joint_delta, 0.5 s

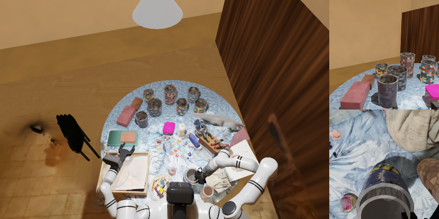R joints 58 56 -147 -109 -73 -57 292, 224 -130 161, -13 31 -94, -85 -53 -6, 7. L joints 10 -122 55 105 104 62 -120, 423 317 235, 92 -27 -28, -28 -96 1, 62. Camera -96 50 1432, 56 2 -83, 2 -100 -1

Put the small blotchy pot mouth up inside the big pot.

R487480504468485523510493
